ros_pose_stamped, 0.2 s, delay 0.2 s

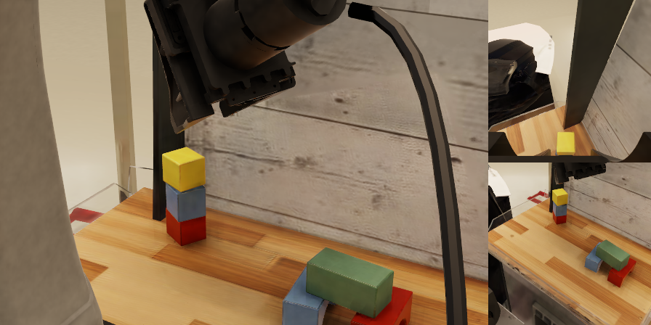R 342 93 135, 38 76 -53, 91 -42 5, 48. Camera -205 -241 390, 80 43 -42, 48 -88 0
pose: {position: {x: 0.3419, y: 0.0926, z: 0.1347}, orientation: {x: -0.730, y: -0.482, z: -0.420, w: 0.242}}
gripper: {position: 0.0477}

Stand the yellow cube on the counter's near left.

pose: {position: {x: 0.3389, y: 0.0961, z: 0.1210}, orientation: {x: -0.737, y: -0.475, z: -0.403, w: 0.261}}
